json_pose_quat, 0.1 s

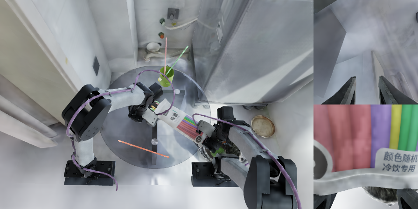R 142 -267 22, 9 11 -99, 81 -59 1, 71. L 253 87 44, 8 20 -98, -91 42 2, 25. Camera -97 2 859, 45 -1 -89, 1 -100 2
{"right": {"position": [0.142, -0.267, 0.022], "rotation": [0.027, -0.889, -0.453, -0.065], "gripper": 0.071}, "left": {"position": [0.253, 0.087, 0.044], "rotation": [0.087, -0.533, 0.839, 0.066], "gripper": 0.025}}

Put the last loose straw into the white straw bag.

{"right": {"gripper": 0.070}, "left": {"position": [0.191, 0.130, 0.052], "rotation": [0.087, -0.581, 0.808, 0.051], "gripper": 0.026}}
